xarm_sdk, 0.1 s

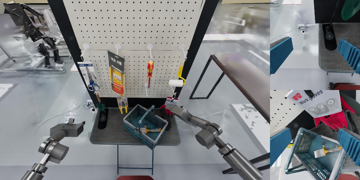R 512 -245 317, 74 34 -59, -15 -76 -63, 74. L 460 387 252, 74 3 -67, 1 -100 -4, 74. Base. Camera 58 0 968, 71 0 -71, 0 -100 0
right.set_servo_cartesian([511.5, -245.1, 317.2, -133.2, -30.7, -39.7])
right.set_gripper_position(850)
left.set_servo_cartesian([460.0, 387.2, 252.3, -176.4, -47.8, -2.3])
left.set_gripper_position(850)
base.move(0.0, 0.0, 0.0)

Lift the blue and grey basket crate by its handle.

right.set_servo_cartesian([497.4, -213.3, 313.8, -127.6, -20.3, -44.1])
left.set_servo_cartesian([460.0, 387.4, 252.3, -176.3, -47.9, -2.4])
